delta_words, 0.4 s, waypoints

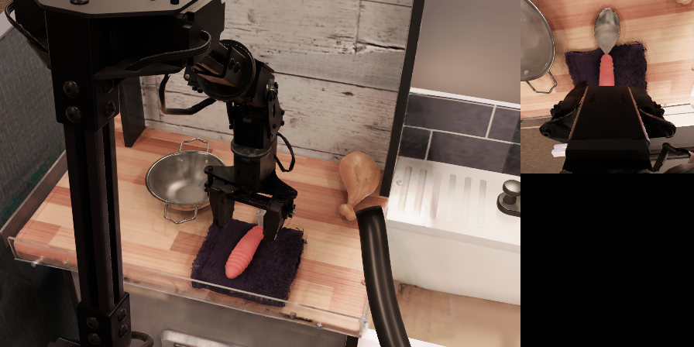R -12 508 499, -3 100 -7, 92 0 -40, 45. Camera 560, 0 66 75, 100 0 0

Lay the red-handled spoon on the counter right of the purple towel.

R left 4 down 24 near 1 ccw 1 tipleft 1 close 1
